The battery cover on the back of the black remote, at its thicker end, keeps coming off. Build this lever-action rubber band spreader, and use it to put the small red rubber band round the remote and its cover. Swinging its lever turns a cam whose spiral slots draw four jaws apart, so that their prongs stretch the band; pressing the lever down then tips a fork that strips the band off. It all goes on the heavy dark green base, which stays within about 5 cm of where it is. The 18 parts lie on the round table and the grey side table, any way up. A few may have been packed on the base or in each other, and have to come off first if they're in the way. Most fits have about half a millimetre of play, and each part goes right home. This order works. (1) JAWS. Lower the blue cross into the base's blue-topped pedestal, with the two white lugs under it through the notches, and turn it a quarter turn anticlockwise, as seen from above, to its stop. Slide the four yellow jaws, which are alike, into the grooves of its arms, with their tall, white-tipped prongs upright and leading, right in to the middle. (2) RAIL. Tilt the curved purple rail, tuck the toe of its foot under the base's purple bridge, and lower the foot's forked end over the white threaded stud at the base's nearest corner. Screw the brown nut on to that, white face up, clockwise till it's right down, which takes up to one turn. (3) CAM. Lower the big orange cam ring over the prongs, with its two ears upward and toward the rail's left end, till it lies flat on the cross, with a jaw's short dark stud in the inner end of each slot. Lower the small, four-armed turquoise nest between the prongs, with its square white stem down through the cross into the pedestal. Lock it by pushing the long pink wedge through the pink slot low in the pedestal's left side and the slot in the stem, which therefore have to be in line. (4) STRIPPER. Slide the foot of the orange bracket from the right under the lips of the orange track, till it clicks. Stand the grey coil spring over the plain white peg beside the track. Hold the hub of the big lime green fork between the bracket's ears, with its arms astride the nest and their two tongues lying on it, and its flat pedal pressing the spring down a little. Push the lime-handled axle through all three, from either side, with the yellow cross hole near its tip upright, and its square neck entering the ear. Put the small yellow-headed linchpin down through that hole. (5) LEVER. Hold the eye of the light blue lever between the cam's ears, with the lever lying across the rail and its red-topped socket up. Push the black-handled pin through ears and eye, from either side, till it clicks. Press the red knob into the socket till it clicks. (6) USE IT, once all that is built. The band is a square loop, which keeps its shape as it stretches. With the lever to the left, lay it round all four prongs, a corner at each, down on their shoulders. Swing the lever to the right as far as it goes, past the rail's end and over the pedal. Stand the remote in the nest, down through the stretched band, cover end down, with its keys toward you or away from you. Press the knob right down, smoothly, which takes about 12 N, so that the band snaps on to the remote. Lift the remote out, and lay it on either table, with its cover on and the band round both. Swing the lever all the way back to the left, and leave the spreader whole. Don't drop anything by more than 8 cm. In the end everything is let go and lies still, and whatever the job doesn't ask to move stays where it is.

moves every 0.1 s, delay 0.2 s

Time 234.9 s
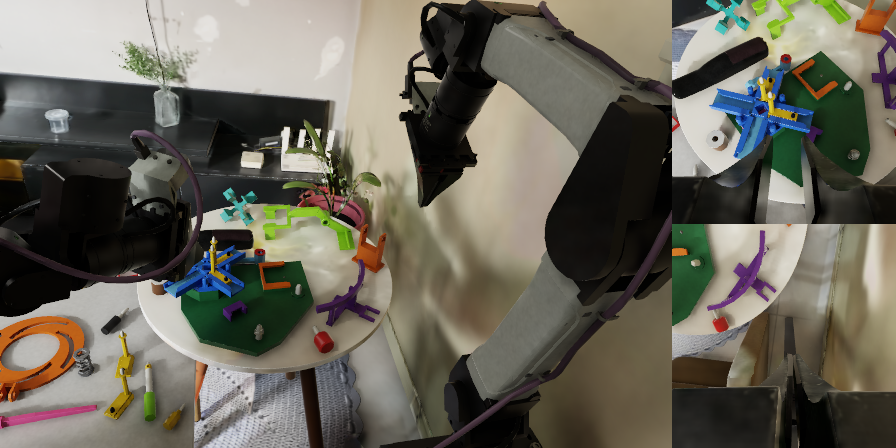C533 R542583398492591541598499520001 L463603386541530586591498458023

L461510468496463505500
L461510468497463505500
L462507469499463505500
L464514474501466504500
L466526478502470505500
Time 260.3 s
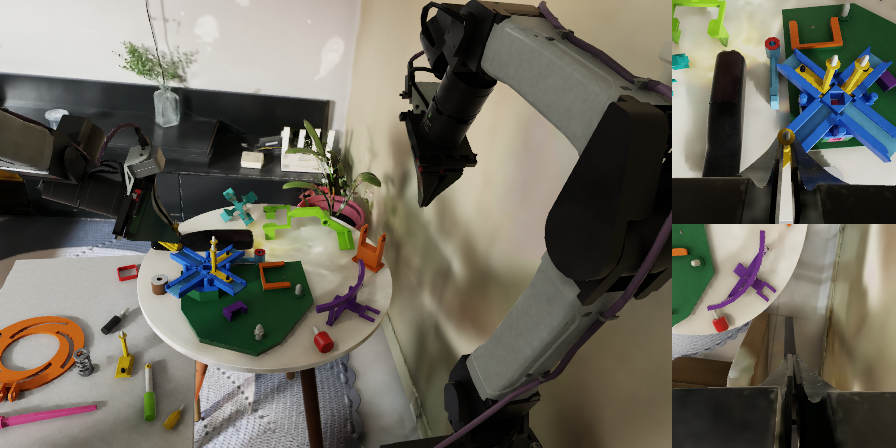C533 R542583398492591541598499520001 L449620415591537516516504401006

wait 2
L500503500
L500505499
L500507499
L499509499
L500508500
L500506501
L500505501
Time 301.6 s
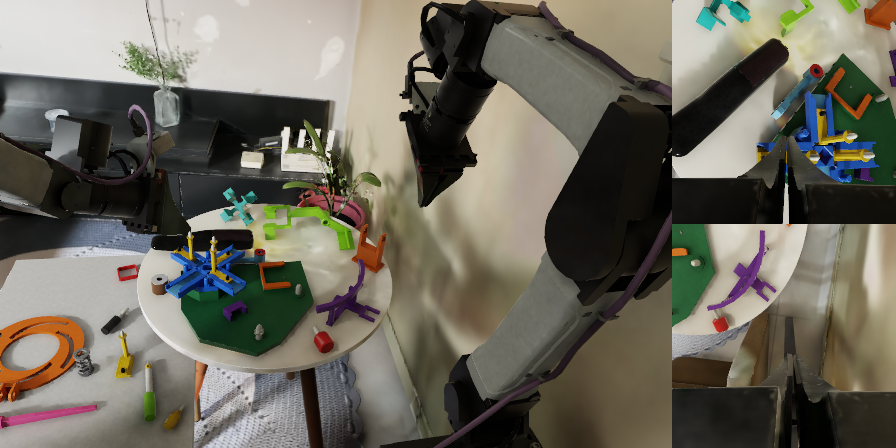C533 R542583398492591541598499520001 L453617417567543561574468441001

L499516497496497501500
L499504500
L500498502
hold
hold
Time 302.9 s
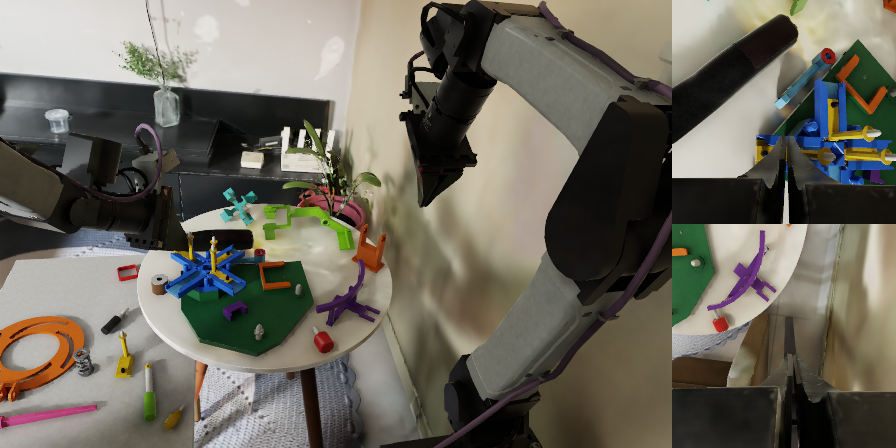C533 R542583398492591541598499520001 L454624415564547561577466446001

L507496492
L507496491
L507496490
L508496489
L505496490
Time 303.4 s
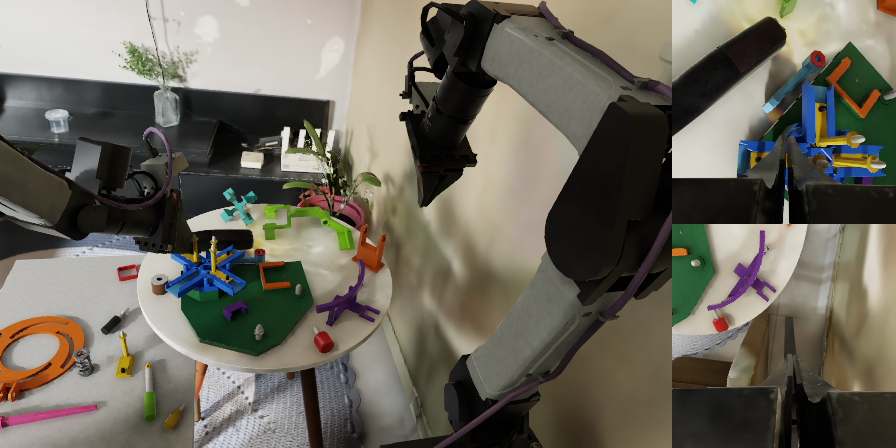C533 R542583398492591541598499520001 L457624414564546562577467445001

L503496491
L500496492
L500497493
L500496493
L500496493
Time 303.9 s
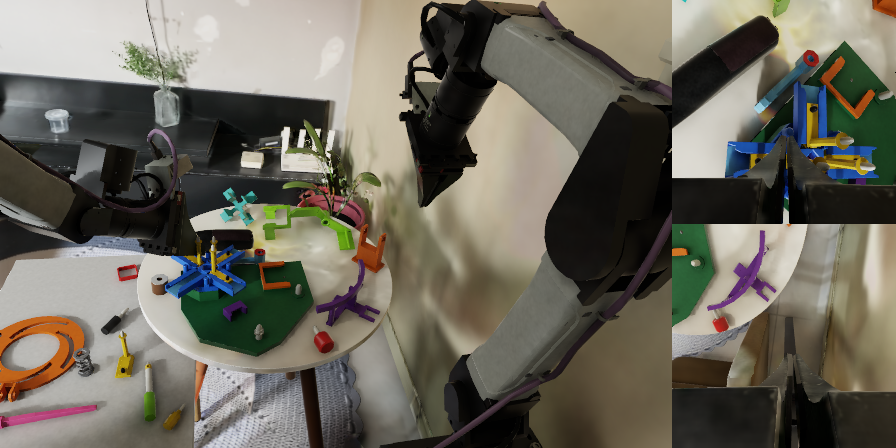C533 R542583398492591541598499520001 L459624413564546562577467446001

L500496494
L499497496
L500497498
L500497499
L501498500
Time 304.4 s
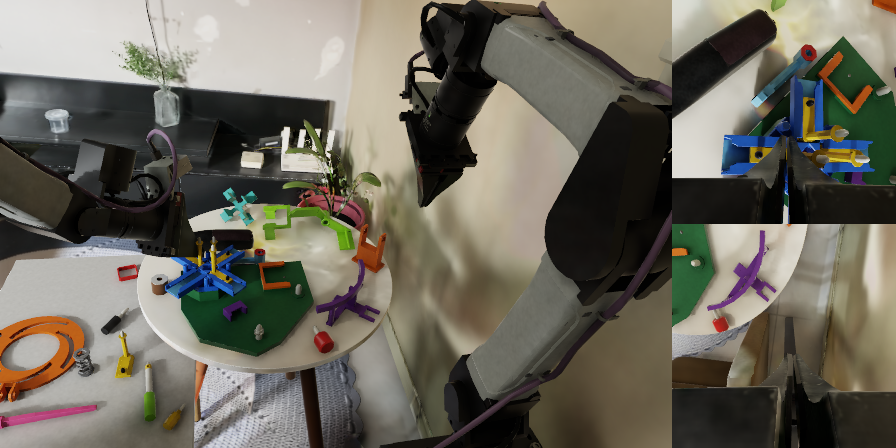C533 R542583398492591541598499520001 L459624411563547561577466446001

L501498500
L501498500
L501498500
L501498500
L501498500
L501498500
L501498500
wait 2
L492489500501499500523
L482480500502496501523
L480482484503492503516
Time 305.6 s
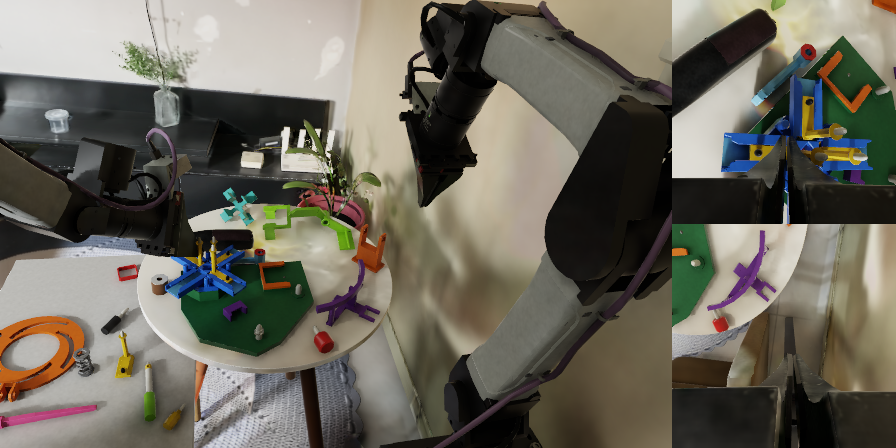C533 R542583398492591541598499520001 L459624411563548561578466446001

L482490469503488505505
L484503467502487506500
L484507471503484507500
L479505475505482507500
L474501475507480507500
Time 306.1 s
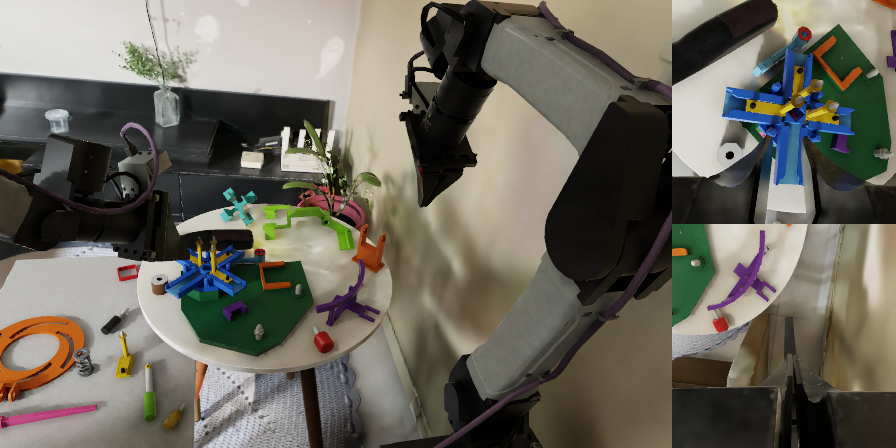C533 R542583398492591541598499520001 L454618400557548567582470452024

L473496476509480506500
L473494477509481506500
L472496475508481506500
L478496488507484504500
L477500485506482506500
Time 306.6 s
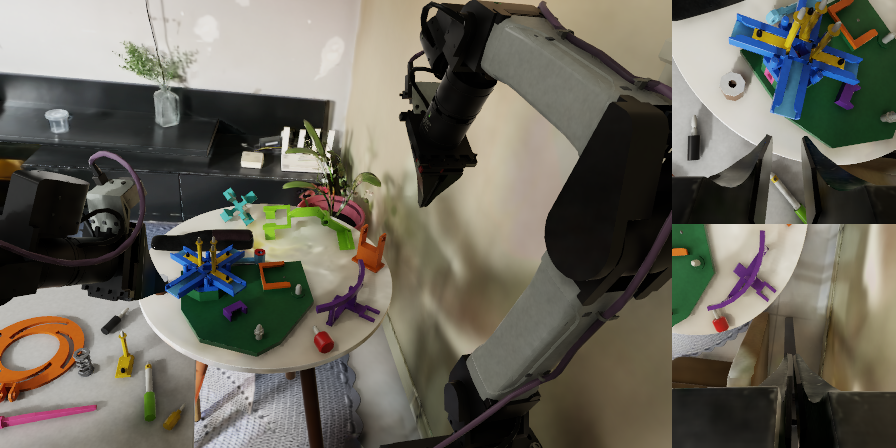C533 R542583398492591541598499520001 L448620385544549575590477462024

L474504479505478507500
L477505481504481507500
L477503488504477508500
L477504495504473510500
L479508492504471511500
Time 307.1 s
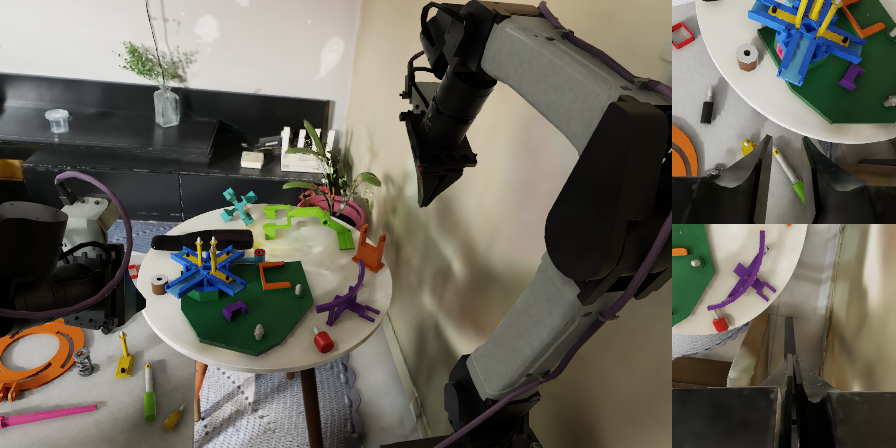C533 R542583398492591541598499520001 L444617374531543585595484474024

L476507492506468512500
L472513494507465513500
L471518493507464514500
L473526498507471511500
L476529503507478507500
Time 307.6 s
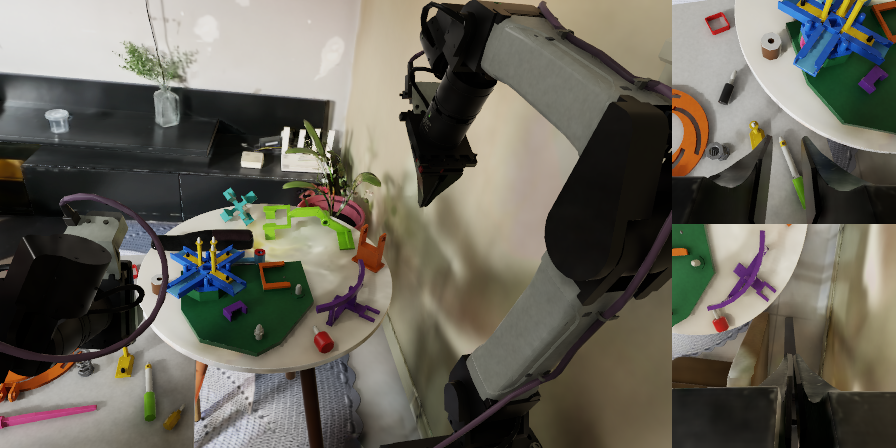C533 R542583398492591541598499520001 L444620368506541591600495495024

L481530508508484503500
L486522506507489501500
L491516507508491499500
L494510508508492497500
L493514506507493499500
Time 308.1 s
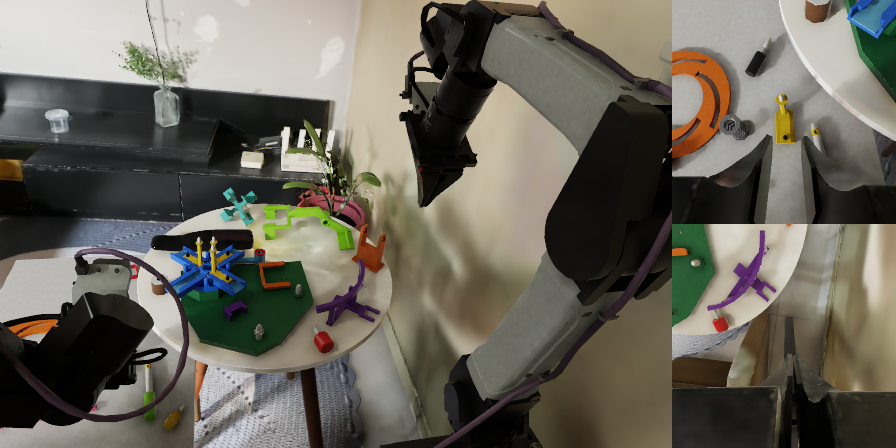C533 R542583398492591541598499520001 L439634367488540591599504511024

L491514504506494501500
L491510505506494501500
L491507505505494501500
L490506504505494501500
L489507503504494503500
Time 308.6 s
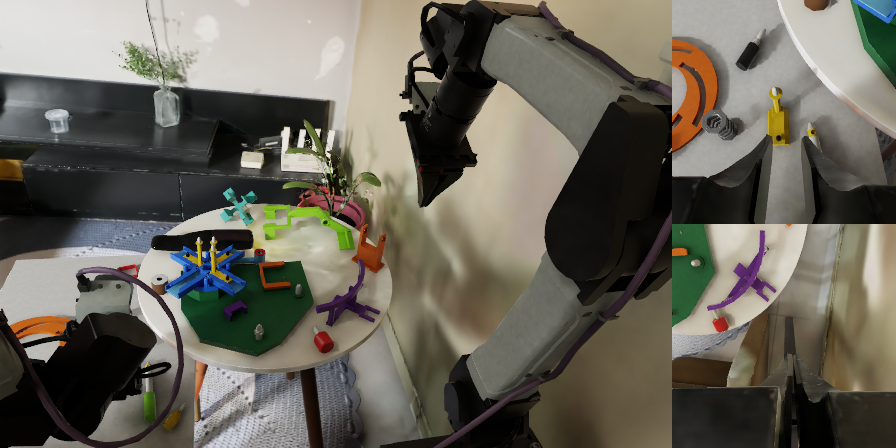C533 R542583398492591541598499520001 L440641368489538592599501512024

L487509502503494503500
L487509502503494504500
L487506501503494504500
L486504501503494504500
L486502501503494504500
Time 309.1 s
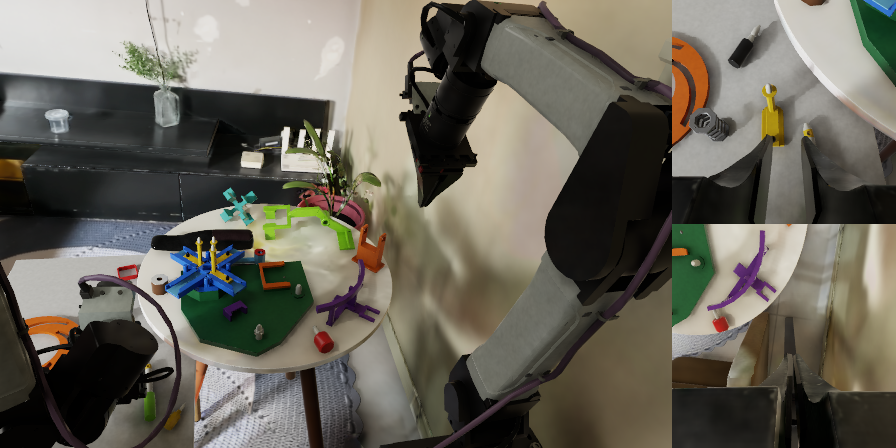C533 R542583398492591541598499520001 L441643368489538592599499512024

L486502500503494504500
L485503500502494505500
L485503500502494505500
L486502500502494505500
L490500500502496503500
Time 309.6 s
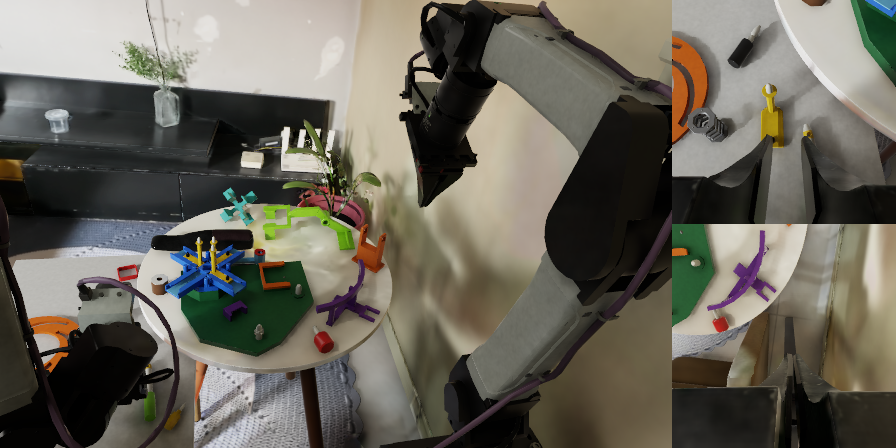C533 R542583398492591541598499520001 L441643369489536592599498513024

L494499501501497502500
L497499501
hold
hold
hold
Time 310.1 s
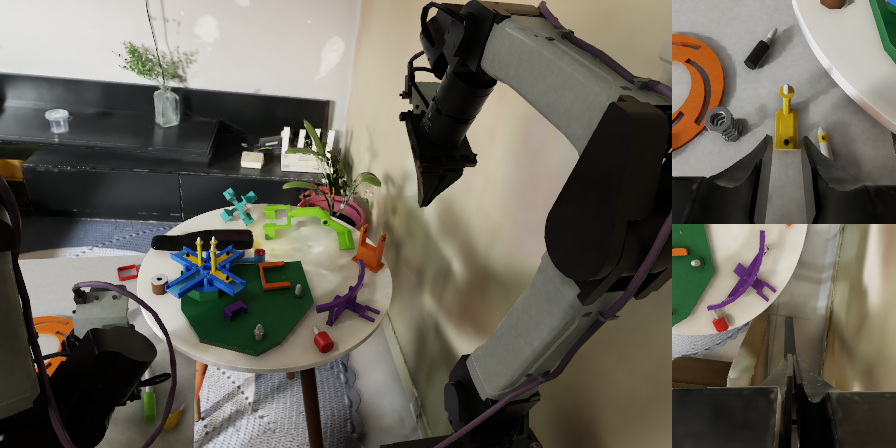C533 R542583398492591541598499520001 L438644369483534593598501517024

hold
L500503506
L499504512
L499504512
L504503515
L508501516501503497500
L508501517501503497500
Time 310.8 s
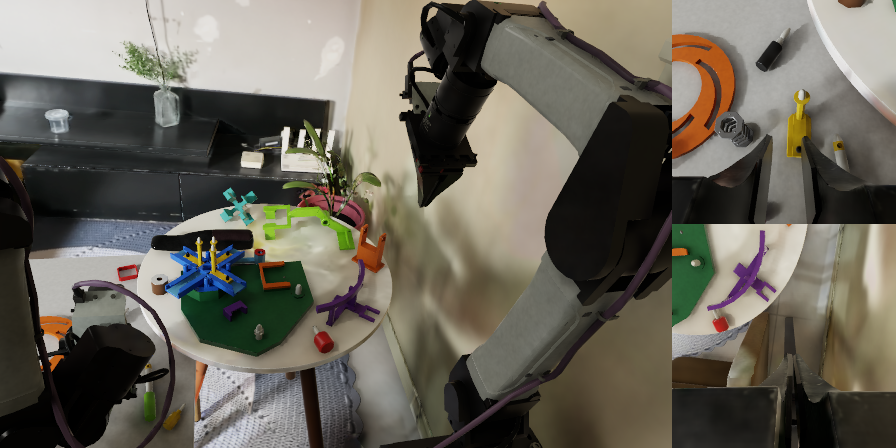C533 R542583398492591541598499520001 L435645370480535592598505520024

L509500513502504496500
L509500512501504497500
L508500512501504497500
L507500514501503497500
L507500515501503497500
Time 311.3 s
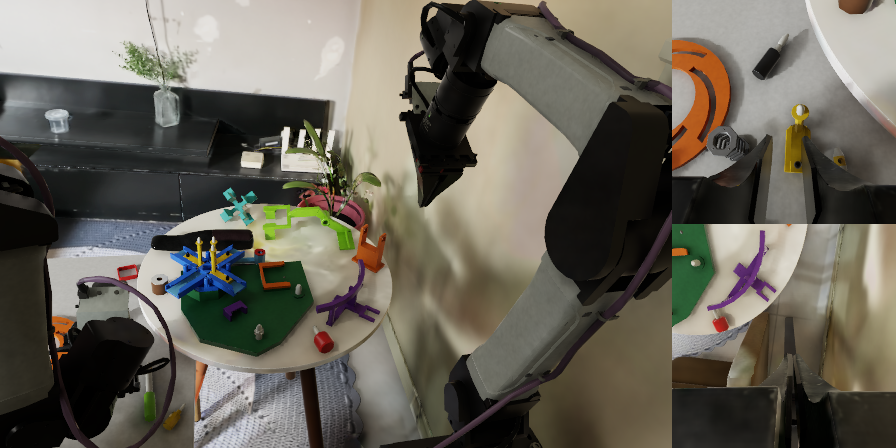C533 R542583398492591541598499520001 L434647373480535591598505520024

L508500512501504497500
L509499510501504497500
L509499507501504497500
L509499506501504497500
L508499506501503497500
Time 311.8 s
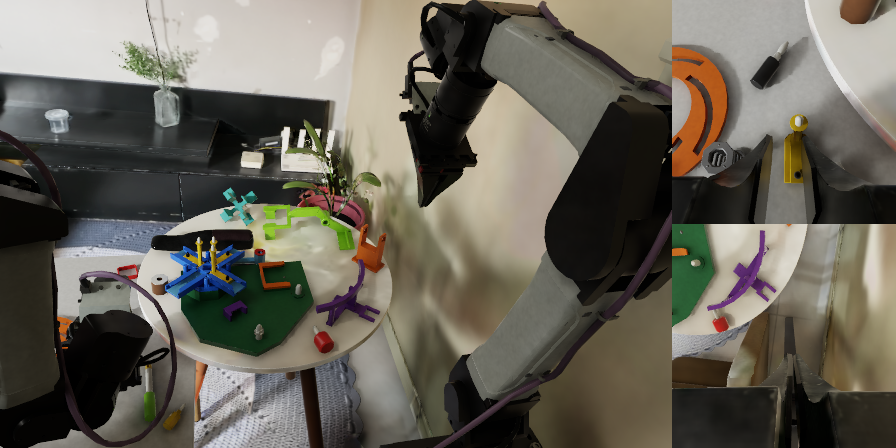C533 R542583398492591541598499520001 L434647376479535591598504521024

L508499506501503498500
L507499505501503498500
L505499503
L502499501
hold
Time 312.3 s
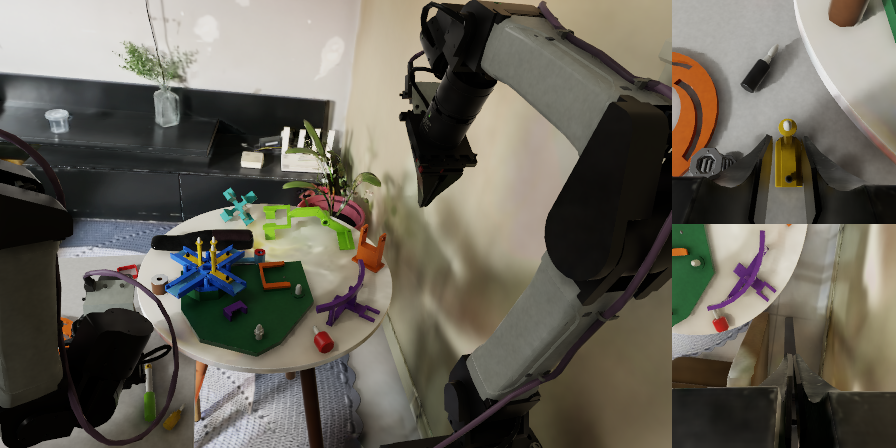C533 R542583398492591541598499520001 L436647377482535592598502518024

hold
hold
L499501499
L499501499
L498501499
L498501499
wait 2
L499501499499499500476
L499500499499499500476
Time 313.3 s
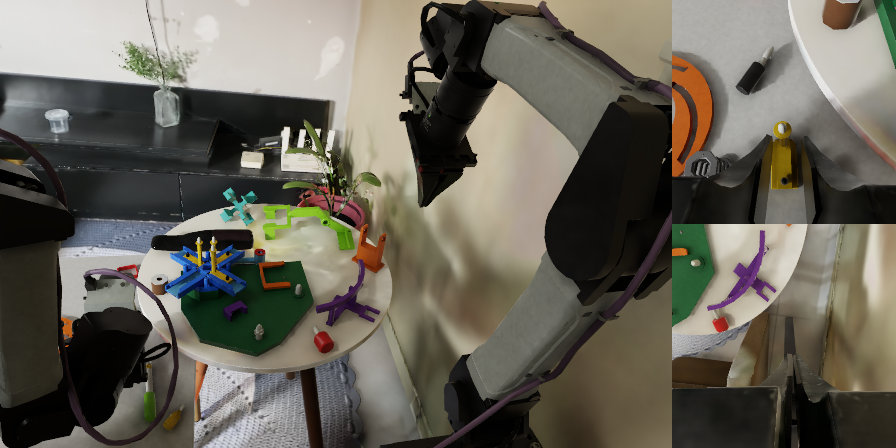C533 R542583398492591541598499520001 L437647378484534593599501517024

L499501499499499500488
L499500499499500500495
L499500499499500501495
L499500499499500501495
hold
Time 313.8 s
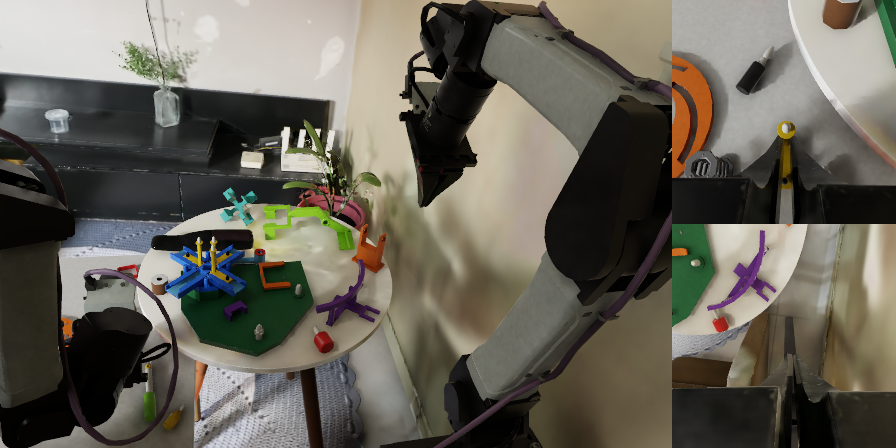C533 R542583398492591541598499520001 L437647378484534593599501517006

hold
hold
hold
hold
hold
hold
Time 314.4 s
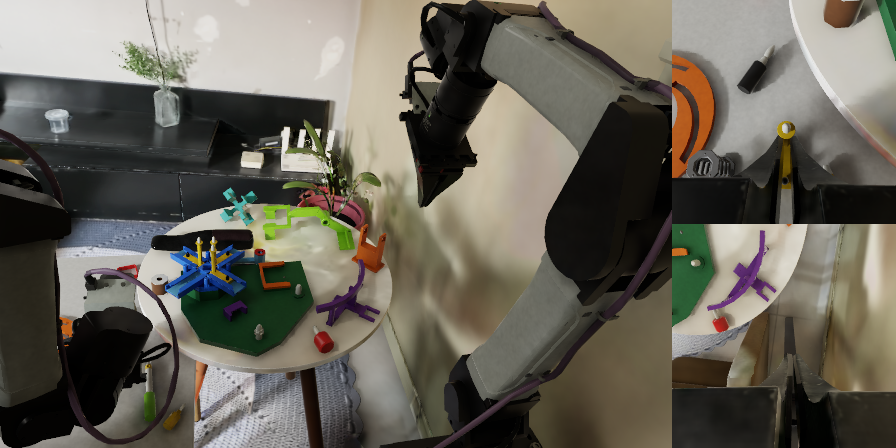C533 R542583398492591541598499520001 L436647377483535592599502517006

L501485500
L501469501
L506450505498506499495
L509442507496511499495
L511444508492516502495
L515448507489521505495
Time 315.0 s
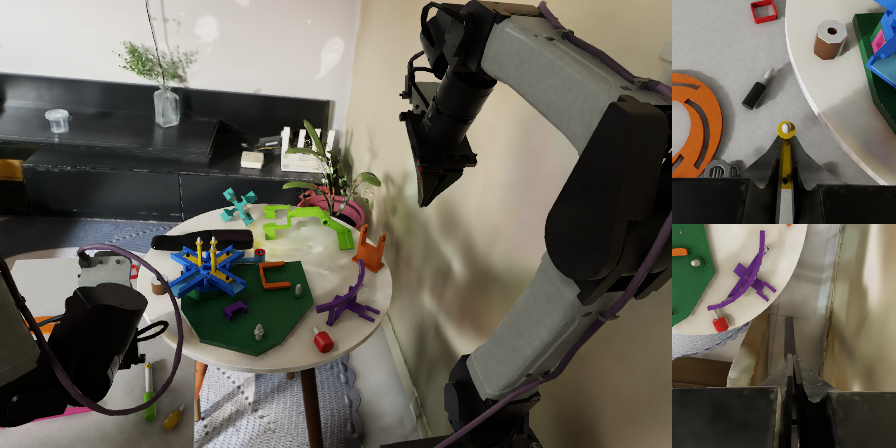C533 R542583398492591541598499520001 L437635379486534593599499516006

L518466507487525507495
L520482506488528507495
L523498507490530506495
L526502509493531504495
L531495514499532501495
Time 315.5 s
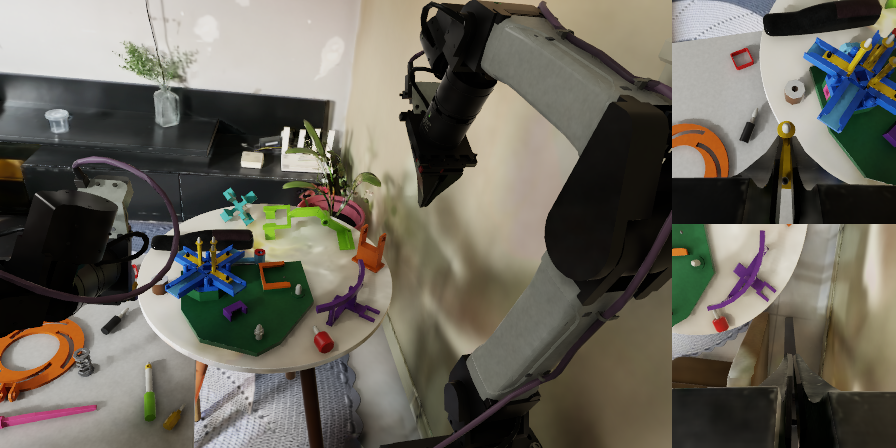C533 R542583398492591541598499520001 L440615384501539592600498499006

L534490518503533499495
L534489519506532498495
L533484520509529496495
L532479521512525495495
L530478520513521495495
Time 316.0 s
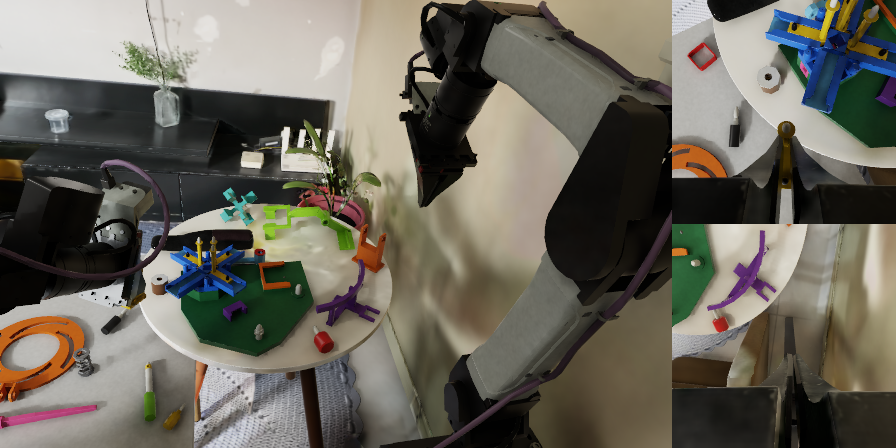C533 R542583398492591541598499520001 L443621385528552581594501467006

L527479520513518495495
L523481519513516495495
L521482520513515495495
L520481519513513495495
L518480518512510496495
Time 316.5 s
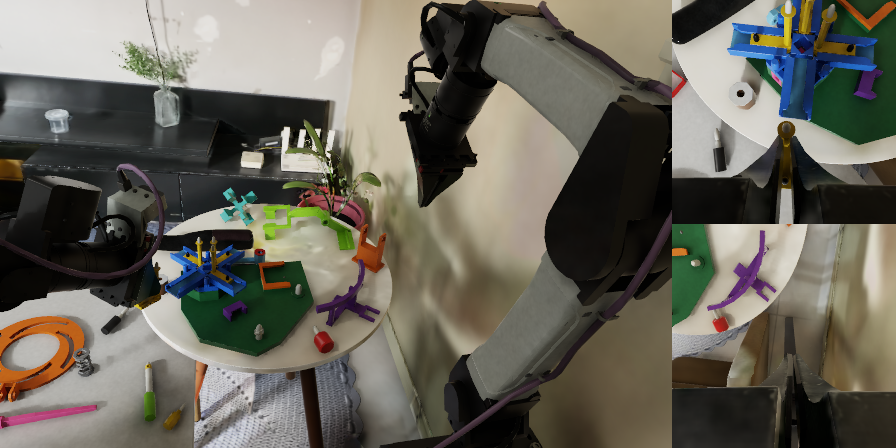C533 R542583398492591541598499520001 L448622386543551575587499451006

L516478516512508496495
L514477516512506496495
L513478516511505496495
L512479516510505496495
L511480515510504497495
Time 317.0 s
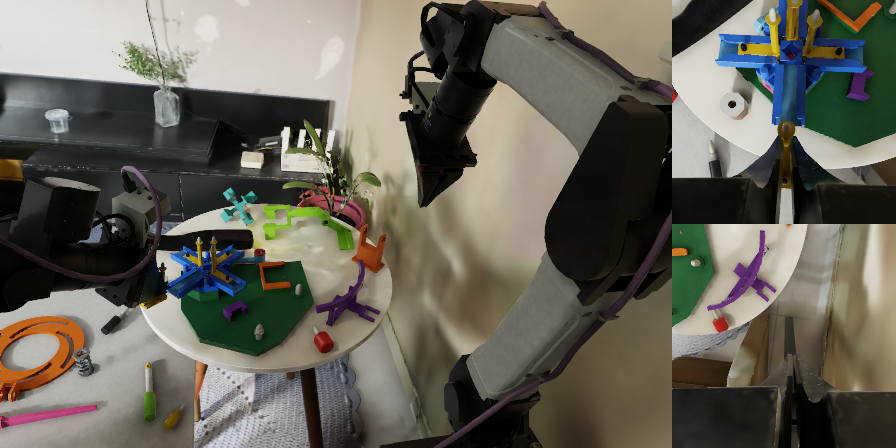C533 R542583398492591541598499520001 L450623387549549573583499445006

L510481514509503497495
L507484510508502497495
L505489507506502498495
L503493504504501499495
L501497502
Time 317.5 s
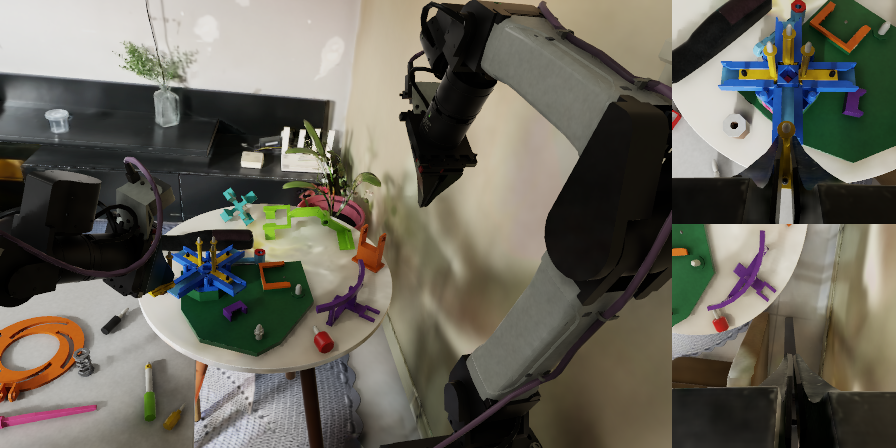C533 R542583398492591541598499520001 L452619390552543574582500442006

hold
hold
hold
hold
hold
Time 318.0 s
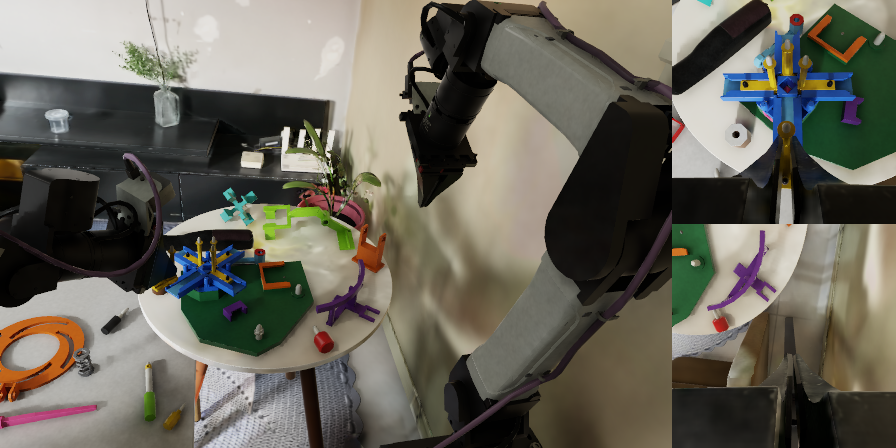C533 R542583398492591541598499520001 L453617391554540575581502441006

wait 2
L500504498499499500495
L500507497
L500508498499498500495
L498510497498497499495
L498512496498496499495
L498513494497496499495
L498513493497497499495
L498512492497497500495
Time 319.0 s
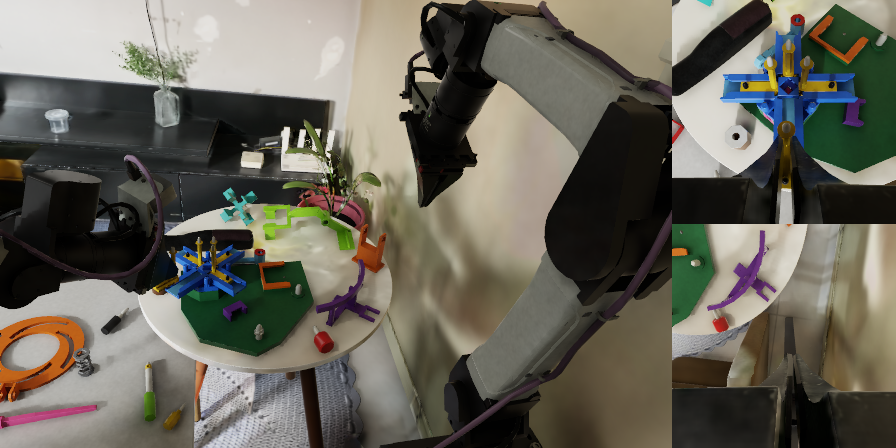C533 R542583398492591541598499520001 L453618392553539575581502442006

L498512491497498500495
L498512491497498500495
L498512491496498500495
L498510493497498500495
L499505496
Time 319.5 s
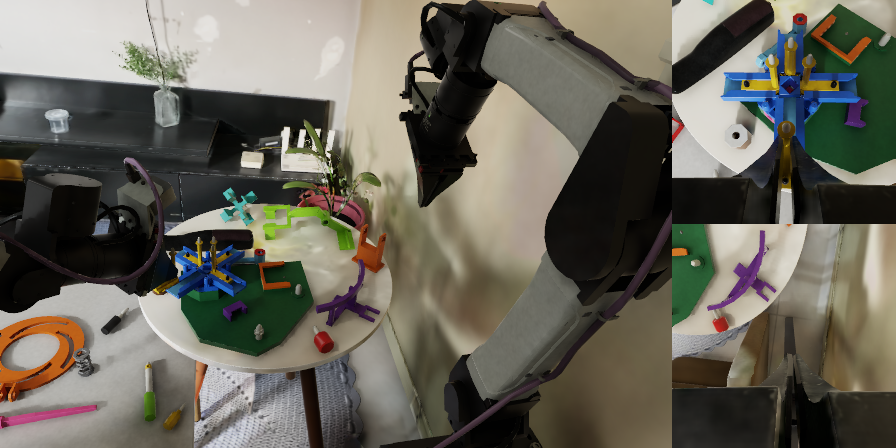C533 R542583398492591541598499520001 L453620392552539576582501443006

L499503498
hold
hold
hold
L500501500
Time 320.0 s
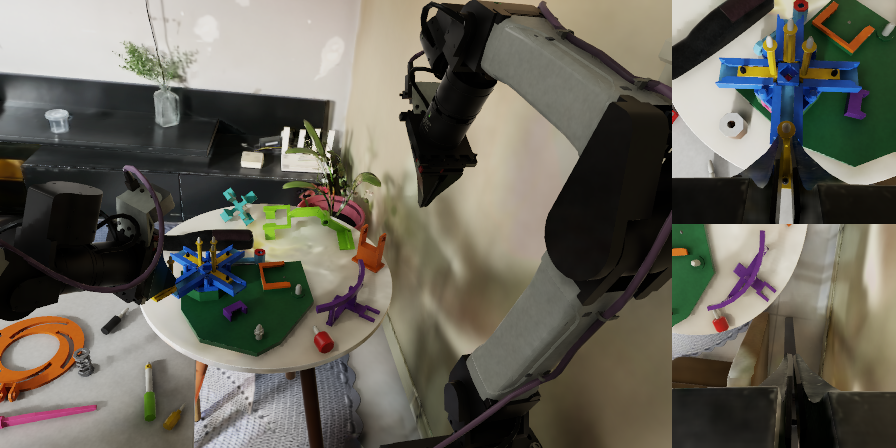C533 R542583398492591541598499520001 L452622390551541576583500444006

L500503500
L500505499
L500507499
L500506499
L500505500
L500503500
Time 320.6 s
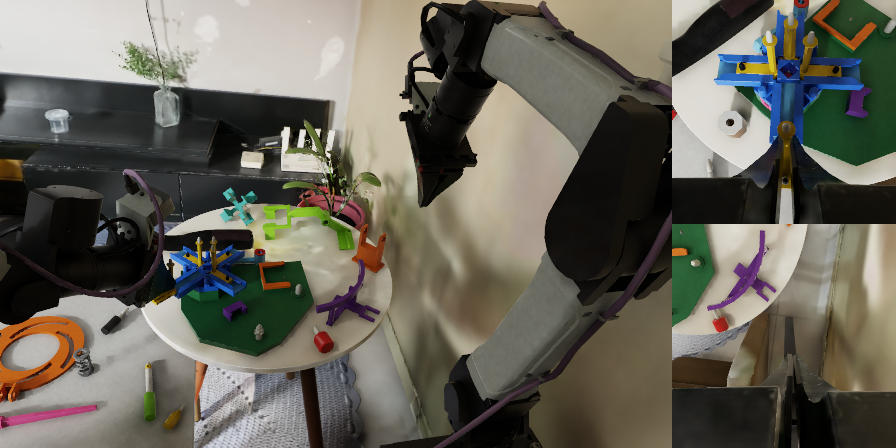C533 R542583398492591541598499520001 L452623390551541576583500444006

hold
hold
hold
L500502499
L500503499
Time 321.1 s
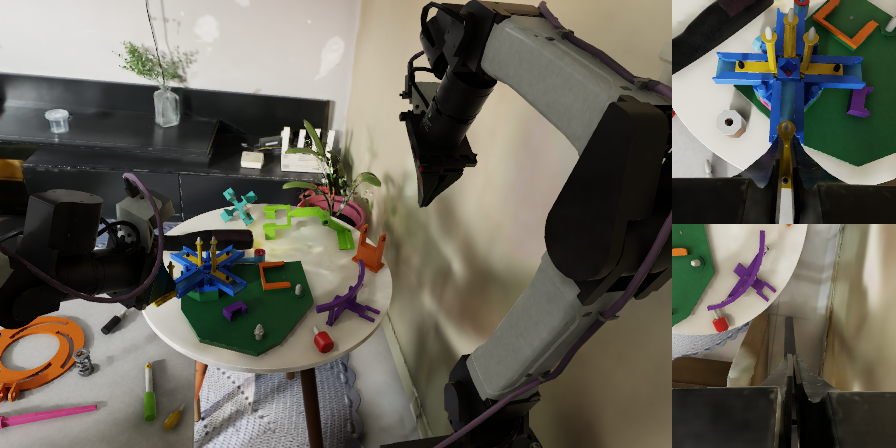C533 R542583398492591541598499520001 L452624390551541576583500444006

L500503499
L500503499
L500503499
L500503498
L500503498
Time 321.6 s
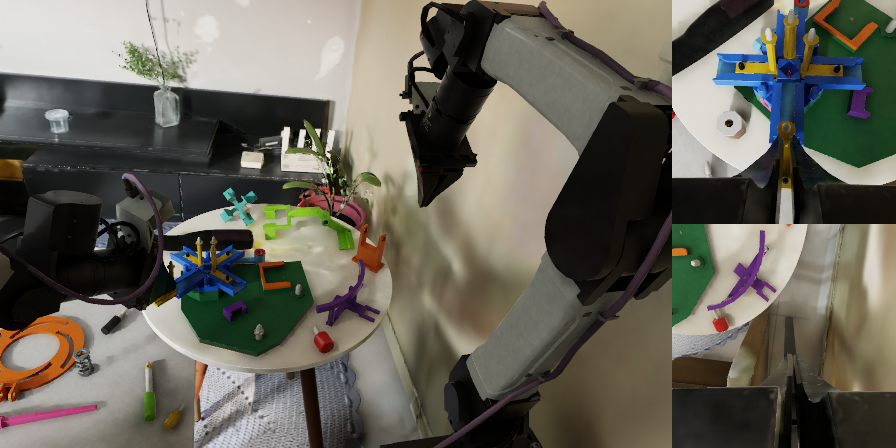C533 R542583398492591541598499520001 L452624390551540576583500444006

L500503498
L500503499
L500503499
L500503499
L499502499
L499502499
L499503499
L499502499
L500502500
L501502502
L502502503
L503502504
L504502505
L505502506
L505502507
L505502507
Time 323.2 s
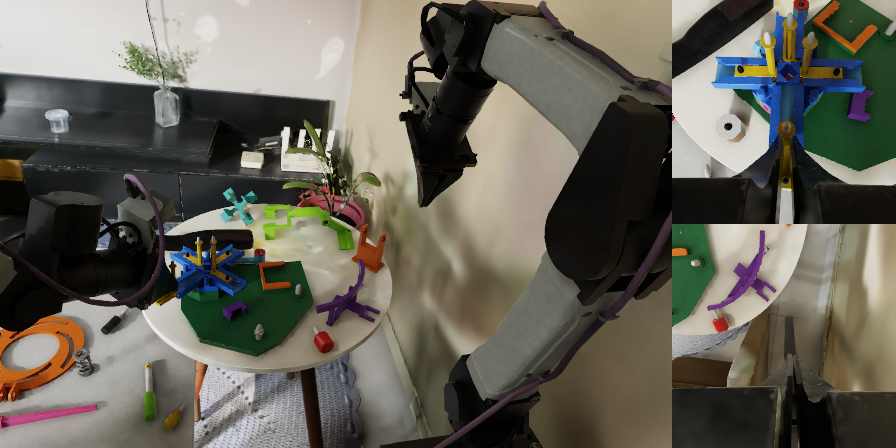C533 R542583398492591541598499520001 L453624391552539576583500444006

L503502506
L502502504
L501502503
L501502502
L501502502
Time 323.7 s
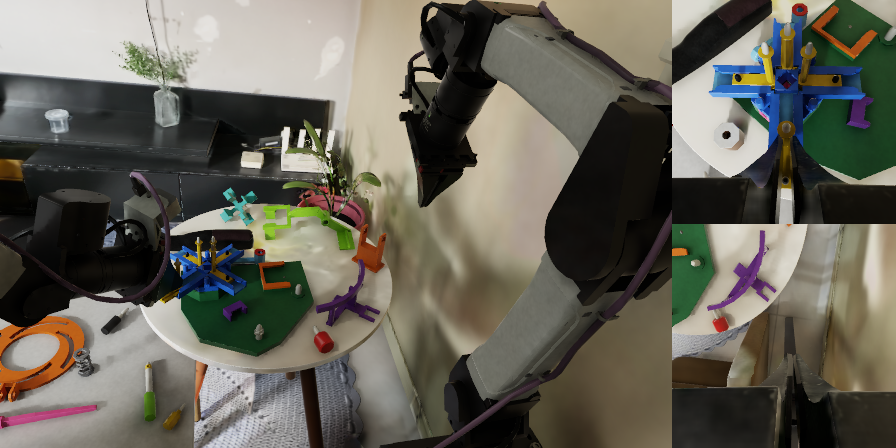C533 R542583398492591541598499520001 L454624393552539576583501444006

L500502502
L500502501
L499502500
L499502500
hold
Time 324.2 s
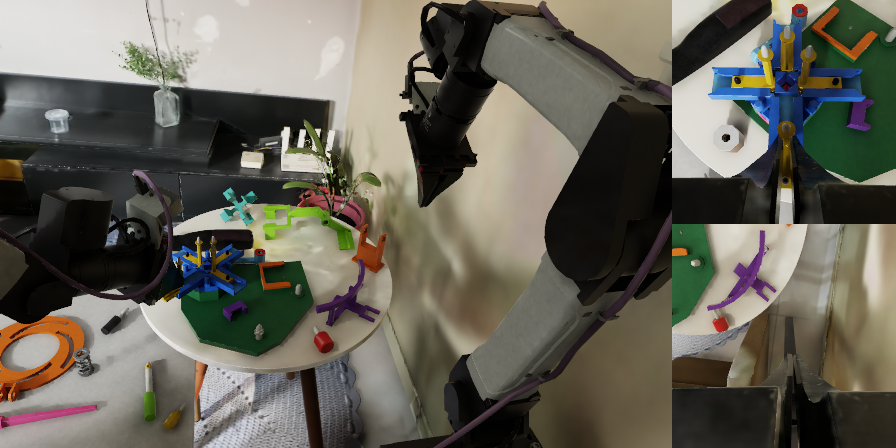C533 R542583398492591541598499520001 L455624393552539576583501444006

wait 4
L499502500
L501501501499499500495
L502501502500497499495
L503501503502496498495
L504500504503495498495
L505500505504495497495
L506499506505495497495
L508499509505496497495
L509499511504498497495
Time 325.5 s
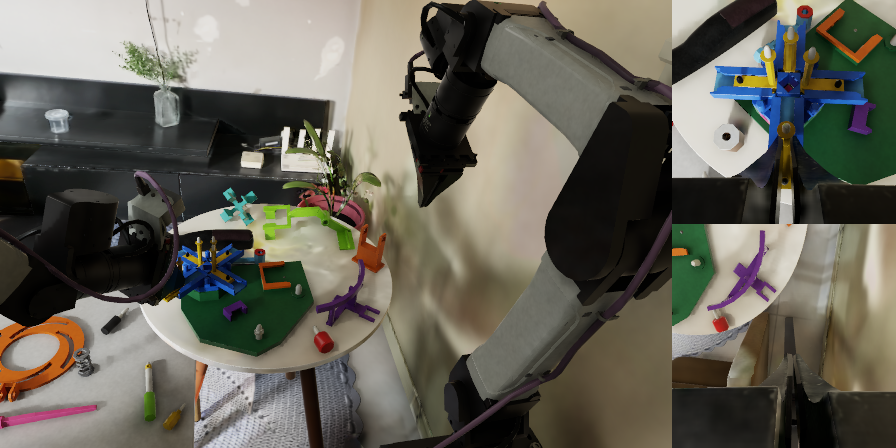C533 R542583398492591541598499520001 L455624394548539579585501447006

L507499511501499498495
L506500511
L506500511
L506500509500499499495
L504500507
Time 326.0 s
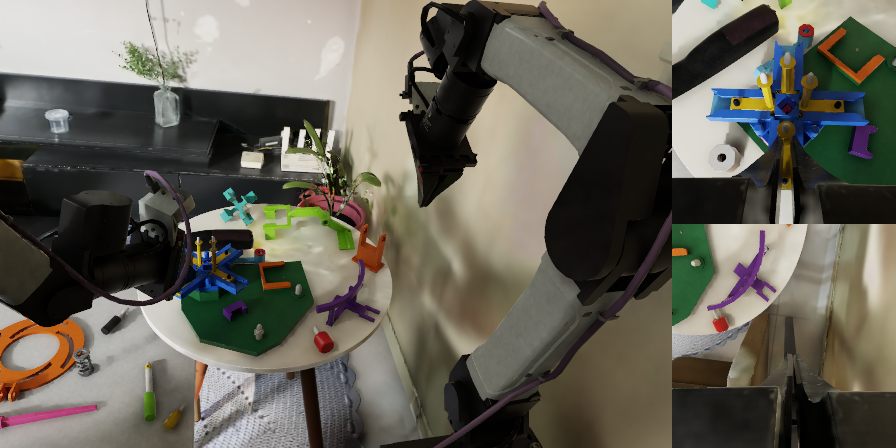C533 R542583398492591541598499520001 L458624398547535581586501449006

L504500507
L504500507
L504500508
L503500505
L501500503
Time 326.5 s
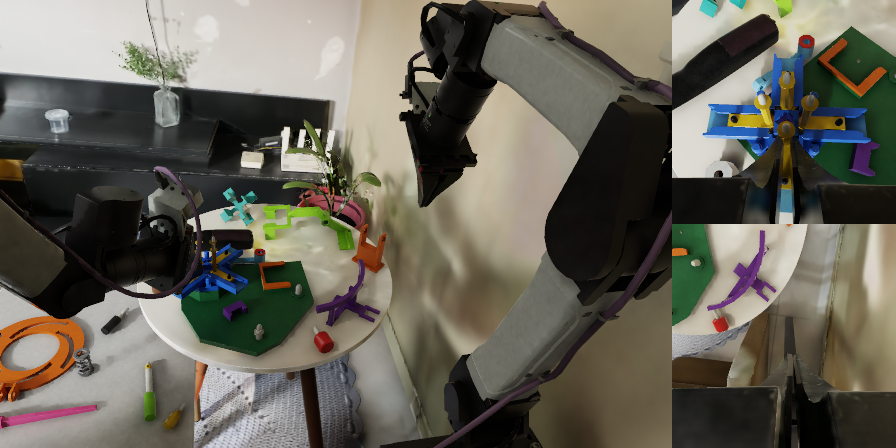C533 R542583398492591541598499520001 L460624401547535581586501450006

hold
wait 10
L501500502500499500514
L501500502500499500509
L501500502500499499507
hold
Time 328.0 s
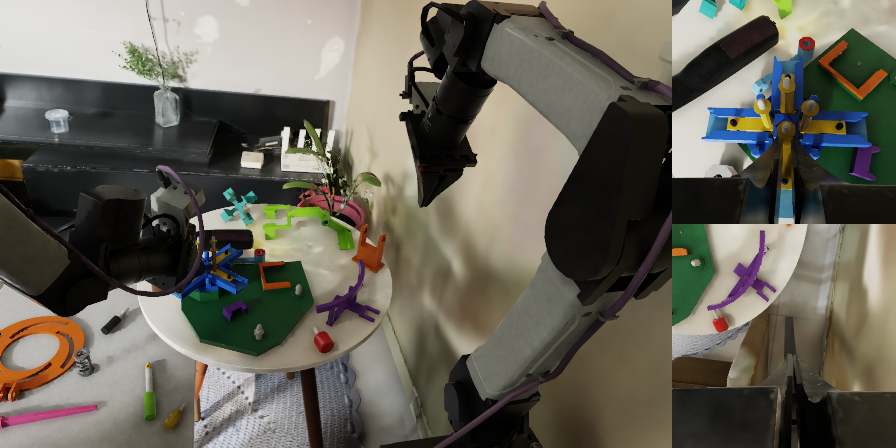C533 R542583398492591541598499520001 L461624402547535581587501450011

hold
hold
hold
hold
hold
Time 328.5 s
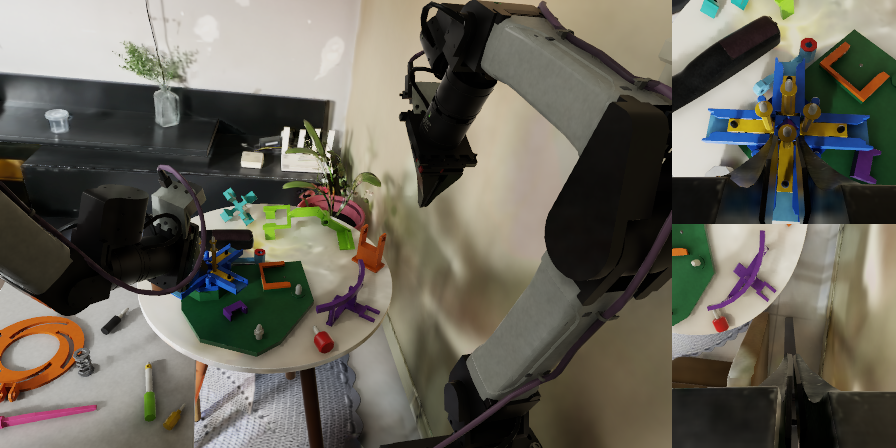C533 R542583398492591541598499520001 L461624402546535582587500451015

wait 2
L493495488
L486491477
L484473473500501501520
L485454476500501501519
L507442486501501500513
L526442490500501500500
L541460494499500501500
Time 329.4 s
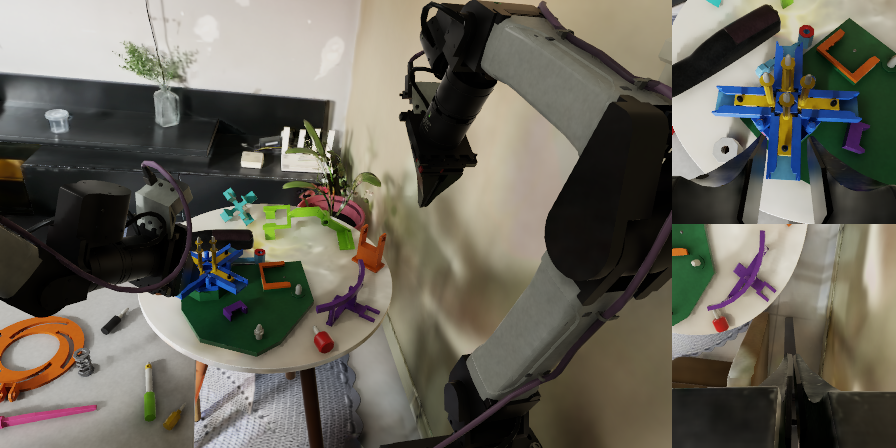C533 R542583398492591541598499520001 L457618395546537581587500451034

L541475495498498502500
L535487497497495502500
L519493502498494502500
L520492503499494501500
L525488503500494500500
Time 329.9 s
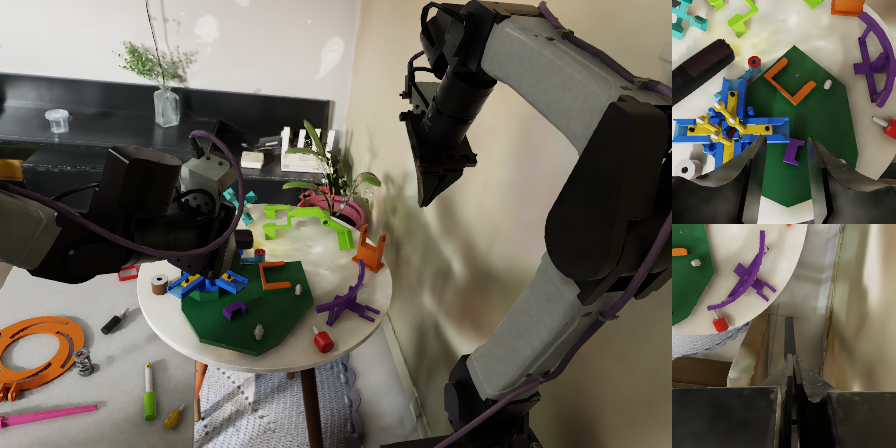C533 R542583398492591541598499520001 L475609391550541577584500446034

L537484503500495499500
L528483504501496499500
L525489504501495499500
L525495505500494500500
L535499503499495501500
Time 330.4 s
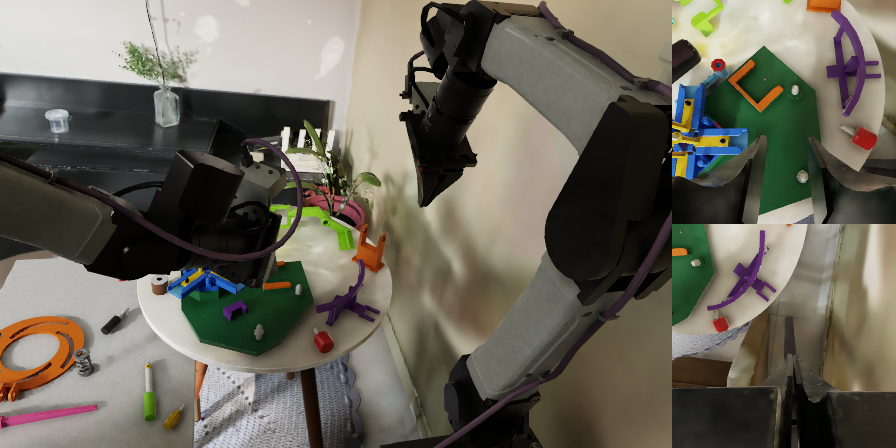C533 R542583398492591541598499520001 L488610389548545575584501446034

L538503502499496500500
L535505503500495499500
L530507504501495499500
L521502505502495498500
L518497506502496498500
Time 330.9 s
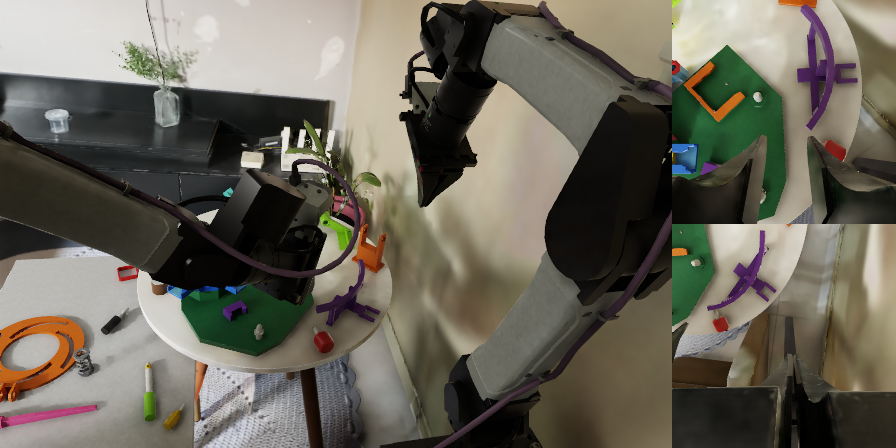C533 R542583398492591541598499520001 L503617387545550574585501447034

L517493507503496497500
L518492508503496497500
L516494506503496497500
L513493505502497498500
L510491506503497498500
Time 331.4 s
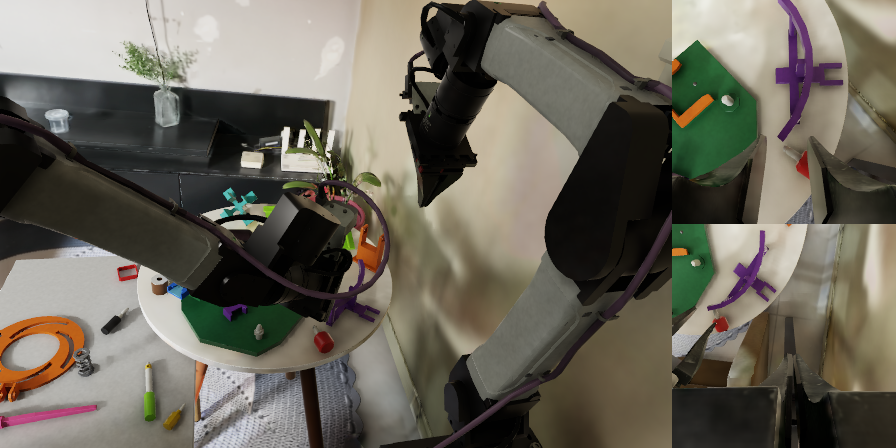C533 R542583398492591541598499520001 L510622386543552574586502449034

L509489507503497497500
L509490507503497497500
L510490506503497498500
L510490506503497498500
L507488506503497498500
